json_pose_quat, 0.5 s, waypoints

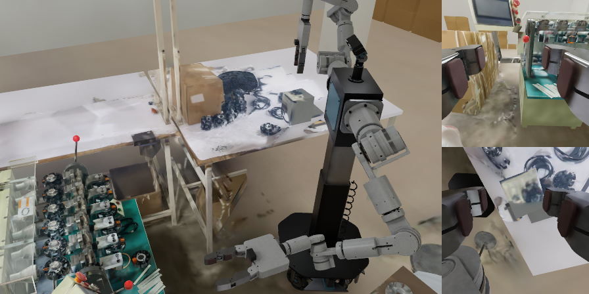R 185 -511 477, 2 -1 -100, -1 -100 1, 101. L 623 771 210, 91 42 1, 42 -91 0, 102. Base. Head 0 36. Camera 553 1684 1394, 4 -82 -56, -100 -4 0
{"right": {"position": [0.185, -0.511, 0.477], "rotation": [0.003, 1.000, -0.003, 0.011], "gripper": 0.101}, "left": {"position": [0.623, 0.771, 0.210], "rotation": [0.151, -0.689, -0.150, -0.693], "gripper": 0.102}, "base": [0.000, 0.000, 0.000], "head": [0.000, 0.620]}

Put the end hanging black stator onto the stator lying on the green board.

{"left": {"position": [0.623, 0.772, 0.211], "rotation": [0.151, -0.687, -0.154, -0.693]}, "base": [0.022, 0.012, -0.038]}
